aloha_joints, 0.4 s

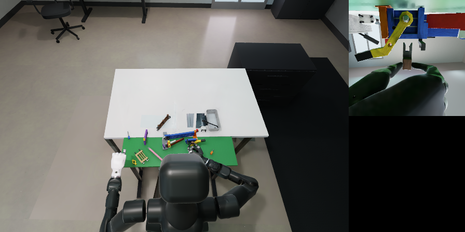R joints -27 -43 59 -14 -142 13 2, 438 -124 101, 100 7 -4, -7 100 0, 15, tips 2 94 165, 2 130 184, -10 96 122, -27 101 119, -48 106 117. L joints 12 35 17 -40 62 0 -14, 359 342 170, 77 3 -63, 62 -21 75, 28, tips -5 101 164, -3 149 172, 7 110 114, 24 113 115, 42 111 114. Camera -88 40 1249, 56 -3 -83, -4 -100 1
[0.206, 0.607, 0.295, -0.691, 1.083, -0.002, -0.241, 0.30, -0.005, 0.101, 0.164, -0.003, 0.149, 0.172, 0.007, 0.110, 0.114, 0.024, 0.113, 0.115, 0.042, 0.111, 0.114, -0.476, -0.759, 1.035, -0.248, -2.479, 0.221, 0.035, 0.16, 0.002, 0.094, 0.165, 0.002, 0.130, 0.184, -0.010, 0.096, 0.122, -0.027, 0.101, 0.119, -0.048, 0.106, 0.117]

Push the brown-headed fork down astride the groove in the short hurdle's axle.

[0.206, 0.607, 0.295, -0.691, 1.083, -0.002, -0.241, 0.36, -0.004, 0.101, 0.164, -0.003, 0.148, 0.172, 0.007, 0.110, 0.114, 0.024, 0.113, 0.115, 0.042, 0.111, 0.114, -0.449, -0.721, 1.030, -0.138, -2.535, 0.310, -0.017, 0.00, 0.002, 0.094, 0.165, 0.002, 0.130, 0.184, -0.010, 0.096, 0.122, -0.027, 0.101, 0.119, -0.048, 0.106, 0.117]
